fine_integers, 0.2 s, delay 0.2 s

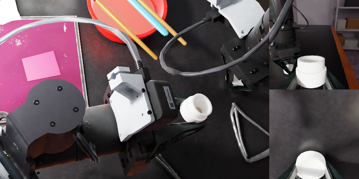R 316 -349 19, -2 0 -100, 43 -91 -1, 32. L 230 -223 114, 12 -99 -1, -99 -12 1, 31. Camera 3 3 713, 39 -25 -89, -15 -97 20
31585,-34909,1873,-30591,-6829,234,3247,22975,-22308,11442,13078,-11462,12935,3101

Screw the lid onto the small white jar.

29636,-32237,10353,-29751,-4421,123,2127,22976,-22306,11452,13060,-11474,12941,1901
